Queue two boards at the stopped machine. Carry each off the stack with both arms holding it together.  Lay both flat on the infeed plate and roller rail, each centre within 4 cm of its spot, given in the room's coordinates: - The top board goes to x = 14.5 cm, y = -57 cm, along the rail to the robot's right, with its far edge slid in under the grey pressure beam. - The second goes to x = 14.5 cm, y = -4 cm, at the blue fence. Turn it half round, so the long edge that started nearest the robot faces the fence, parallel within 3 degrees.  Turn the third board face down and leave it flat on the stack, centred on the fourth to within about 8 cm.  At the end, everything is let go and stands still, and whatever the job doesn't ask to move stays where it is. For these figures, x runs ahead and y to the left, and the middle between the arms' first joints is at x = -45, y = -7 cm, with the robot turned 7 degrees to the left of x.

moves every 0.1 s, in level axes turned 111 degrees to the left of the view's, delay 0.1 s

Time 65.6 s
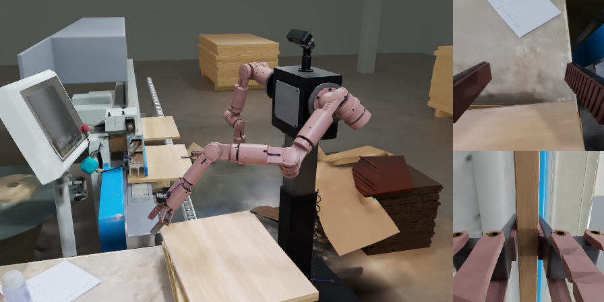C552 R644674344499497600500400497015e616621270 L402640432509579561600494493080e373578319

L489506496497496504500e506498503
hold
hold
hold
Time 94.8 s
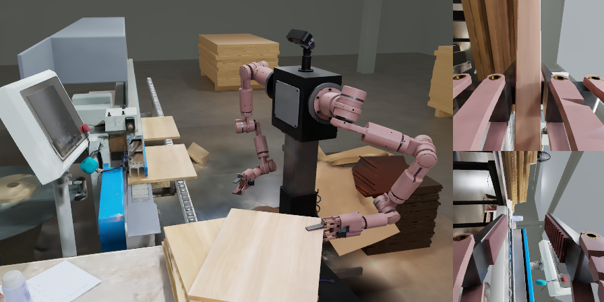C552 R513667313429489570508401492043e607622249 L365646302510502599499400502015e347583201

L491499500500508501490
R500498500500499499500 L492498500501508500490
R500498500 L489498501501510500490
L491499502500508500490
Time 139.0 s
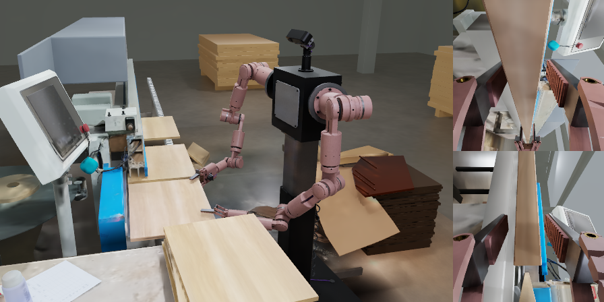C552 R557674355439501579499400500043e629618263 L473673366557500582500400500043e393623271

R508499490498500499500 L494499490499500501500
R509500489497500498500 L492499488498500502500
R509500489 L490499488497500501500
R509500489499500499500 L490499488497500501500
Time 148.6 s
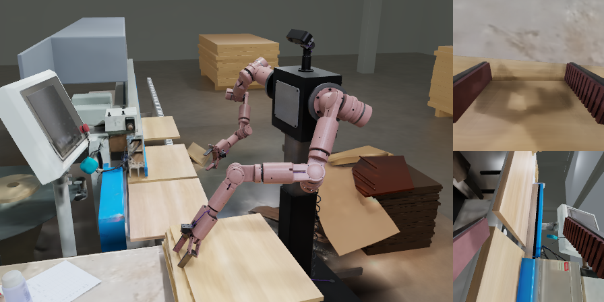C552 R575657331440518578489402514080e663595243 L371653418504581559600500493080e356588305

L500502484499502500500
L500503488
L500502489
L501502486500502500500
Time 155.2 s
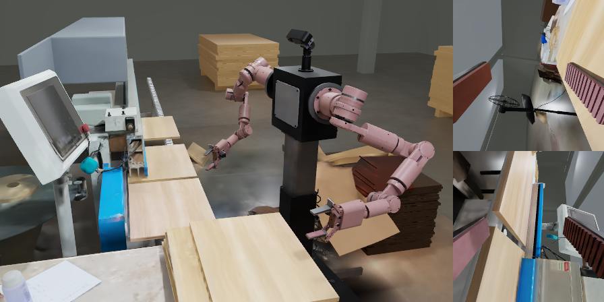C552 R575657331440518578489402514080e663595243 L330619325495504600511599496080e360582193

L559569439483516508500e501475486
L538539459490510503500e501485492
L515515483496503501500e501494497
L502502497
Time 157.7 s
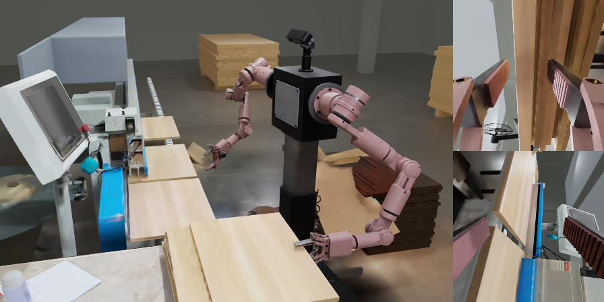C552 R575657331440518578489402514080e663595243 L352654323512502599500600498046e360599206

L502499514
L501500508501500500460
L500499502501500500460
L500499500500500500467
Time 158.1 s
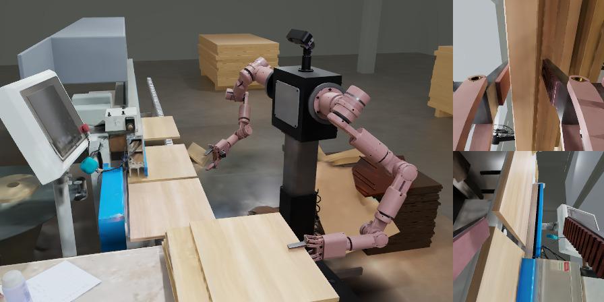C552 R575657331440518578489402514080e663595243 L353653327512500599500600500024e360601208

L500500500500500500486
L500500500500500500486
L500501500500500500486
L497496501498500500490
L493490502496500500490
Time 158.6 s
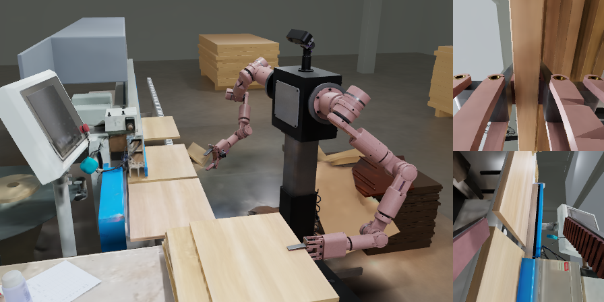C552 R575657331440518578489402514080e663595243 L353653327512500599500600500015e360601208

L493488501496501500490
L492488501496500500490
L493488501496500500490
L492488501496500500490
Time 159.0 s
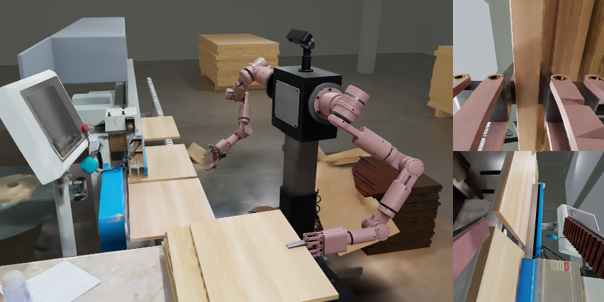C552 R575657331440518578489402514080e663595243 L351649328513507599499600493015e357595204

L492488501496500500490
L495491500497500500490
L495491501497500500490
L493489503496500500490
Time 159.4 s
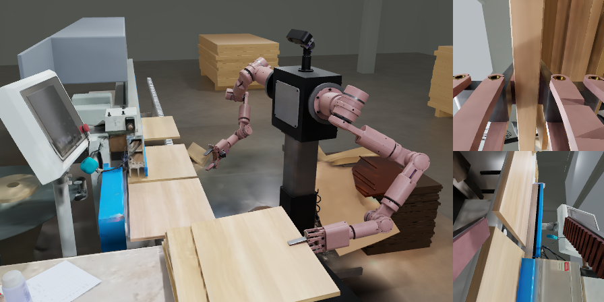C552 R575657331440518578489402514080e663595243 L348644329513512598498599488015e355590202

L492488503495500500490
L493488503495500500490
L494488503496500500490
L493488503496500500490
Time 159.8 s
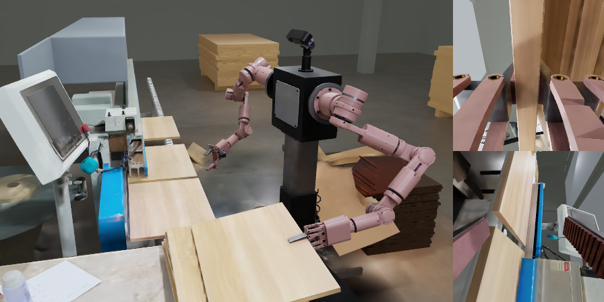C552 R575657331440518578489402514080e663595243 L345640330513519597497598481015e352584200

L492488503496500500490
L495492501
L496492502497500500490
L496490504495500500490
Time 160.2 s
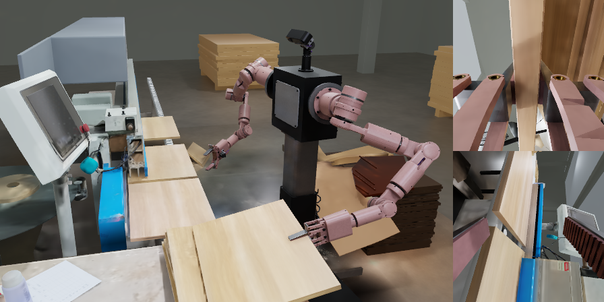C552 R575657331440518578489402514080e663595243 L342636331513524596496597476015e348579199

L494488504495499500490
L494488504496499500490
L494488505496500499490
L494488505495500499490
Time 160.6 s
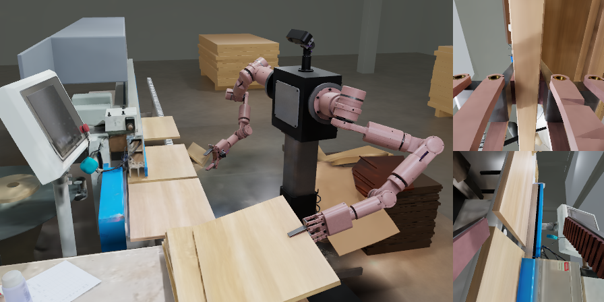C552 R575657331440518578489402514080e663595243 L340631333512530594495595470015e345573199

L494488504495500500490
L495489504496500500490
L496489505495500500490
L496488506495500500490
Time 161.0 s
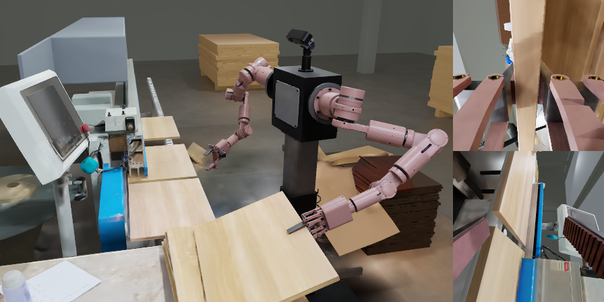C552 R575657331440518578489402514080e663595243 L338626335512537592494593464015e340565201

L496488506495499499490
L496488506495499499490
L496488506495500500490
L497491505496500500490
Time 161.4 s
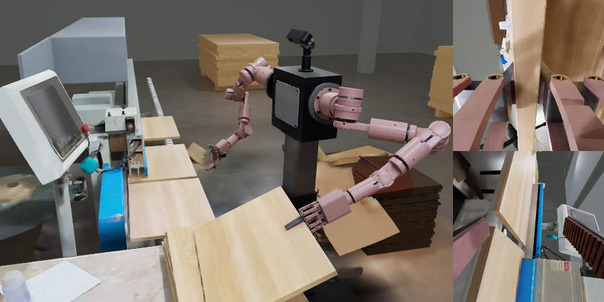C552 R575657331440518578489402514080e663595243 L336621338512544589493590457015e336557204

L498491505496500500490
L498489506495499500490
L498488507495499500490
L498489508495500499490
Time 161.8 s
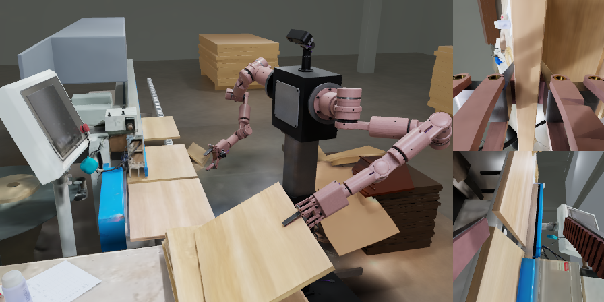C552 R575657331440518578489402514080e663595243 L335617340511550586492587451015e332548209

L498489507495500499490
L498489507495499500490
L500493505496500500490
L500493505496500500490
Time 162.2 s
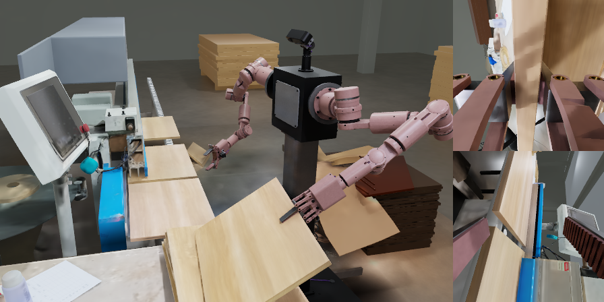C552 R575657331440518578489402514080e663595243 L334612343511556582491583445016e329537216

L500491507495499500490
L501489508495499500490
L502491508494500499490
L501491508494500499490
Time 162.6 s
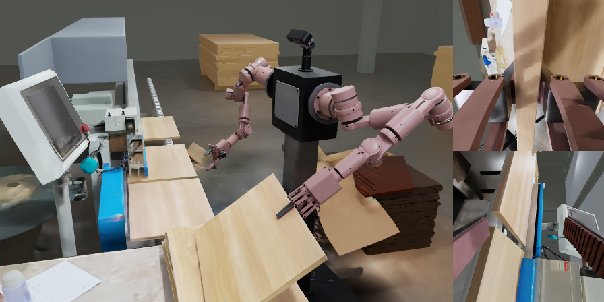C552 R575657331440518578489402514080e663595243 L334608346510561578490579440016e329526223

L501491508494499500490
L501494505496499500490
L501495505497500500490
L500493508495499500490
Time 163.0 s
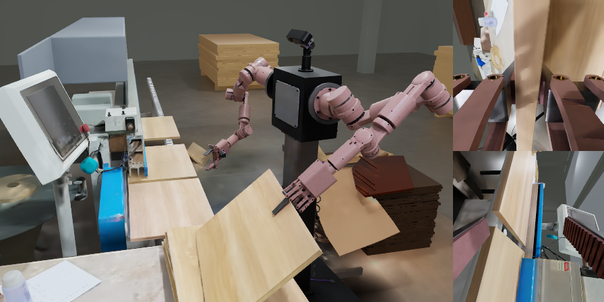C552 R575657331440518578489402514080e663595243 L334605349510566574490575434016e331514232

L502492509494499500490
L502492509494500500490
L501492509494500500490
L501492509495499500490
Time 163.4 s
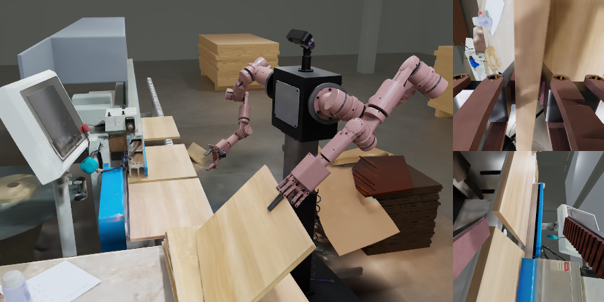C552 R575657331440518578489402514080e663595243 L334601353509572569489570429016e335503242

L501495505497499500490
L500494499496499500490
L500489496494499500490
L499487495494499500490
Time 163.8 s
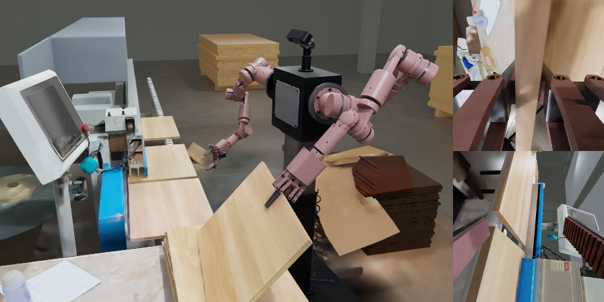C552 R575657331440518578489402514080e663595243 L334598354508576564489565425016e341495250

L499487496494499501490
L500487496493499501490
L500491496495500500490
L500490496495500501490
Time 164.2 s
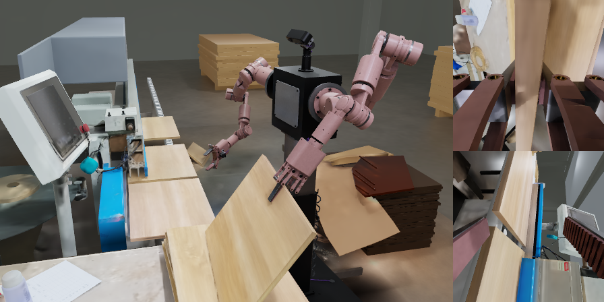C552 R575657331440518578489402514080e663595243 L334593352507582557489557419016e352486257

L501488496494499501490
L501487496493499501490
L500487496493500501490
L500488496494501502490
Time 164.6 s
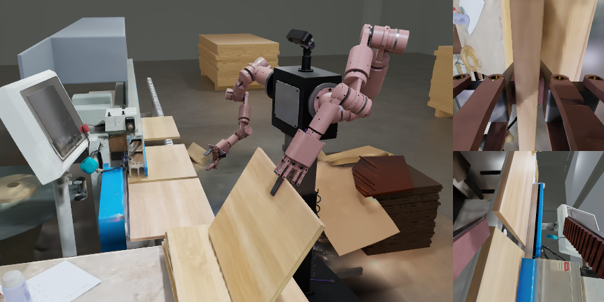C552 R575657331440518578489402514080e663595243 L335588350507587549490549414015e361481263

L501488496494500502490
L503487496493500501490
L503487496492500502490
L504488496492500502490
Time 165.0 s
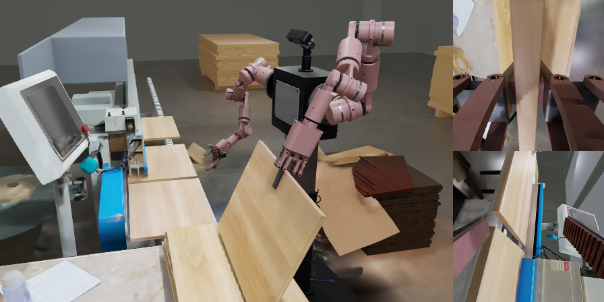C552 R575657331440518578489402514080e663595243 L336583348506592539489540409015e369479269

L502492498496500501490
L502493498495500501490
L506490496492500501490
L506489496491501502490
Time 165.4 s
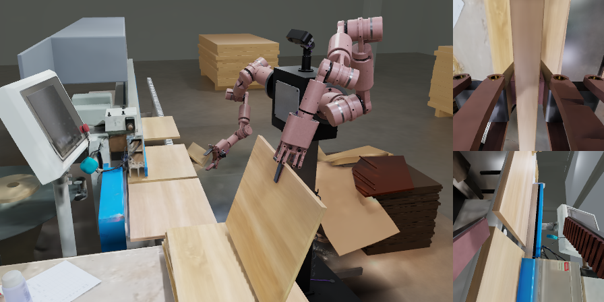C552 R575657331440518578489402514080e663595243 L338579346504595530489531405015e375479275

L505492497493501502490
L506494497493500502490
L509493496491500501490
L511493496489500502490
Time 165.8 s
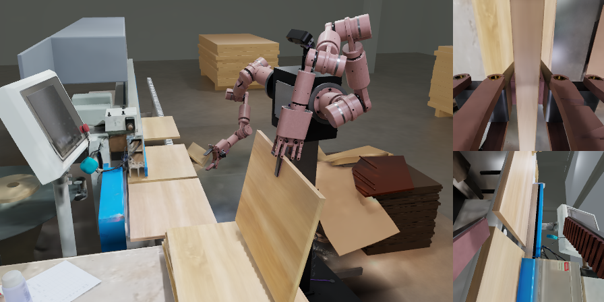C552 R575657331440518578489402514080e663595243 L341575344503598519489519402015e381480281

L508496497492500502490
L504499499496500501490
L503499500498501500490
L503499500498500500490
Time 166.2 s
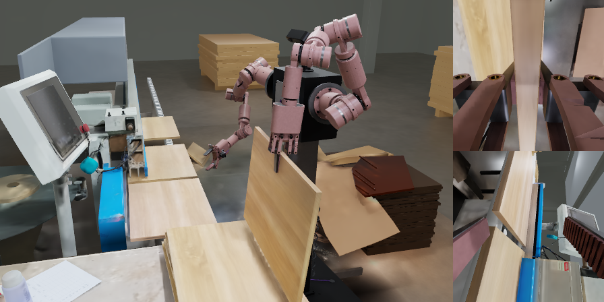C552 R575657331440518578489402514080e663595243 L344574343501600509488509401015e385482287

L503499500498500500490
L503500499498500500490
L503500499498500501490
L503499500
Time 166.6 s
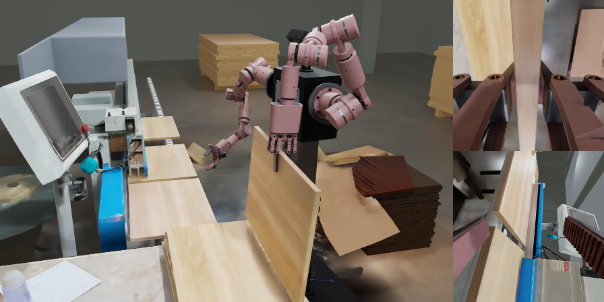C552 R575657331440518578489402514080e663595243 L345574343501600506488506401015e385483289

L502499500498500500490
L502499500
L502500500498500500490
L503500500
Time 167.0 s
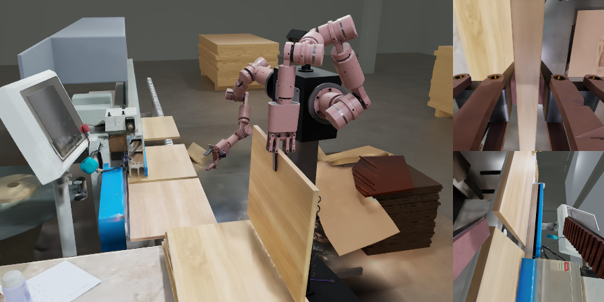C552 R575657331440518578489402514080e663595243 L346573343501600503488503401015e386484290

L502500500498500501490
L502499500
L503499499498501500490
L503499499
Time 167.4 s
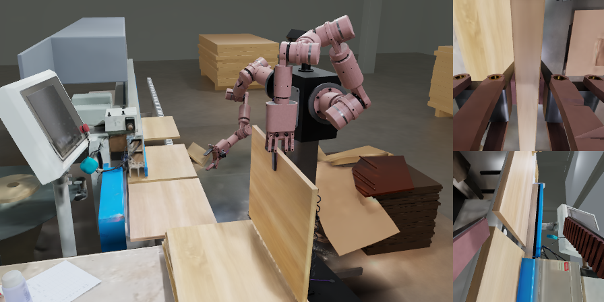C552 R575657331440518578489402514080e663595243 L347573343500600501488501401015e387484291

hold
hold
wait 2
L500500501500497500490
L500500500500493500490
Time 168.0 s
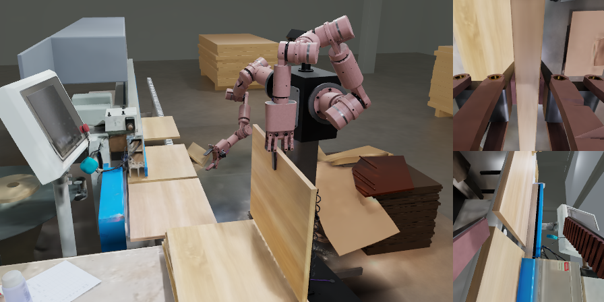C552 R575657331440518578489402514080e663595243 L348573343500600500488500401015e387485292

L500500500500486500490
L500500500500481500490
L499500500500474500490
L499500499499470500490
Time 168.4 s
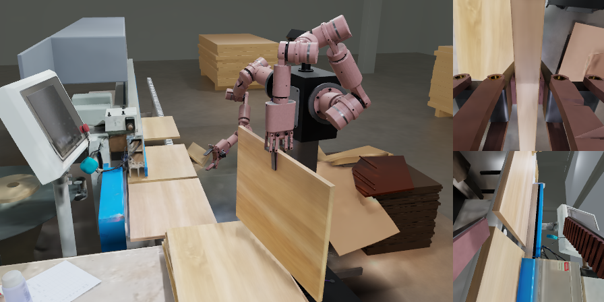C552 R575657331440518578489402514080e663595243 L348573343500600500513500401015e389486294

L500500499499464500490
L500500500500462501490
L499500500500458501490
L499500499500457500490
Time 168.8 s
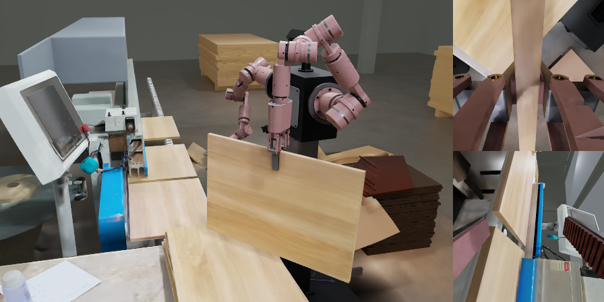C552 R575657331440518578489402514080e663595243 L348573343500600500564500423015e393488297

L499501499500456500490
L499500500500456500490
L500500500500458500490
L499500499499460500490
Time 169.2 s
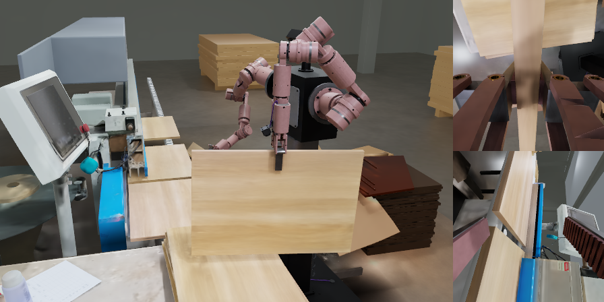C552 R575657331440518578489402514080e663595243 L348573343500600501598500481015e397492302

L499500499499464500490
L499501500500467501490
L499500500500474501490
L500500500500479500490
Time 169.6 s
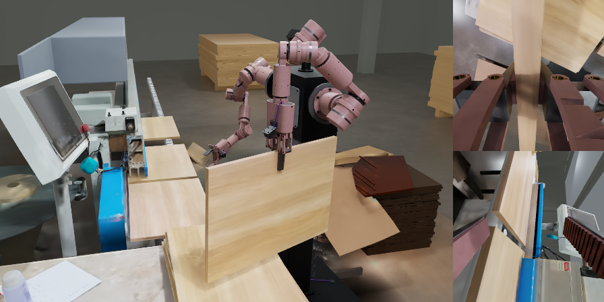C552 R575657331440518578489402514080e663595243 L348573343500600500594500534015e399495305

L500500500500487500490
L500500499500492500490
L500501502501493497490
L501501505503492495490
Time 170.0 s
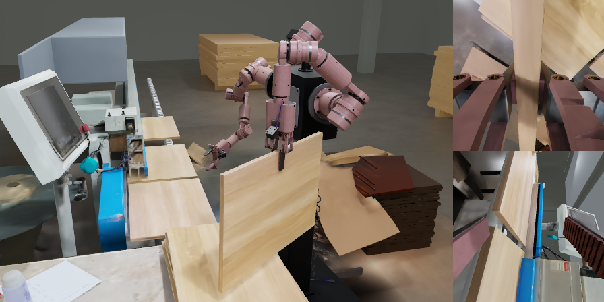C552 R575657331440518578489402514080e663595243 L348573343501600501586499552015e399497306

L502500505504493495490
L502500504504493494490
L501501505504492494490
L501503505504492494490
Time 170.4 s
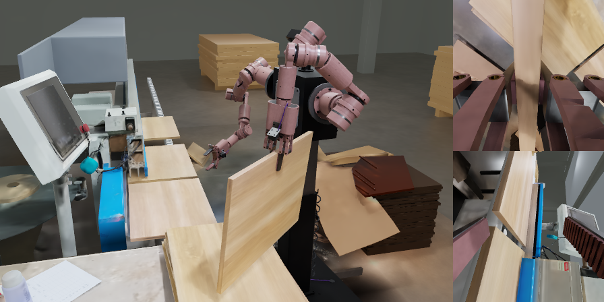C552 R575657331440518578489402514080e663595243 L348573345508599506579489561015e396496306

L502503505505493495490e497504504
L502502505505493495490e499505505
L501503505505492495490
L502505505505492495490
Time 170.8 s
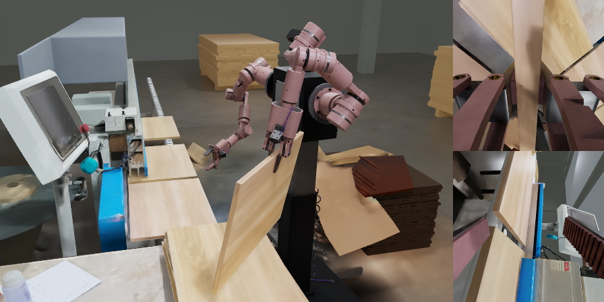C552 R575657331440518578489402514080e663595243 L349575347515598515570479568015e394497307

L502505506505493495490
L502504506505493495490
L502504505505492495490
L502505505505493496490e503505505
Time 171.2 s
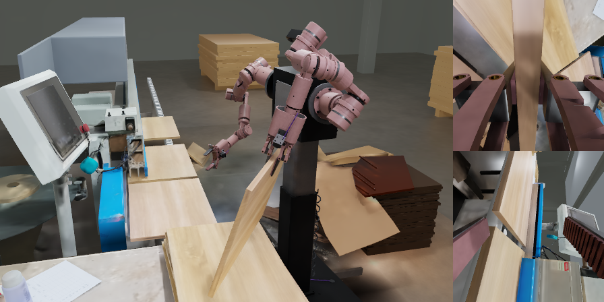C552 R575657331440518578489402514080e663595243 L350577350520595524560469574015e393497307

L502506506506493496490e504507506
L501507505506492496490
L502507505506492496490
L502508506506493496490
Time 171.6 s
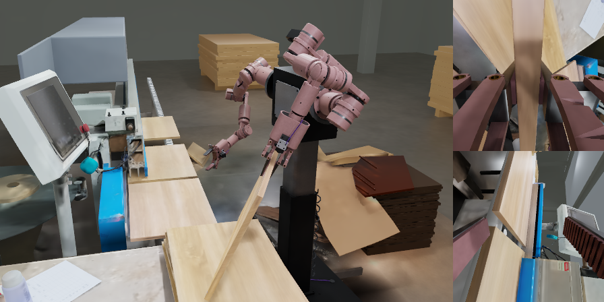C552 R575657331440518578489402514080e663595243 L350580352522591534549459577015e394498308

L502508506506493496490
L502507505506492496490
L503509506507491496490
L503511507508491496490e504504504
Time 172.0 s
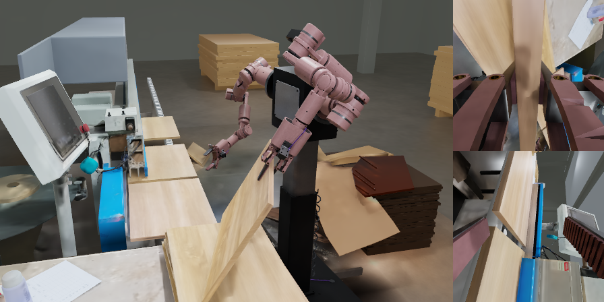C552 R575657331440518578489402514080e663595243 L351584354522587545538450578015e394498308

L502510506507492497490e503504504
L501511505506492497490
L502511506507492497490
L503511506507492497490
